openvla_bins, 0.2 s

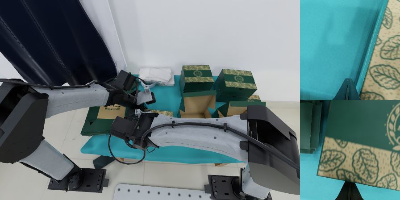R -11 155 577, 3 25 97, 99 -14 0, 0. L -23 39 658, 58 30 76, 22 84 -50, 0. Camera 623, -3 -55 -83

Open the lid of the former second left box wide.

128 128 128 128 129 129 0 128 128 128 128 128 128 0
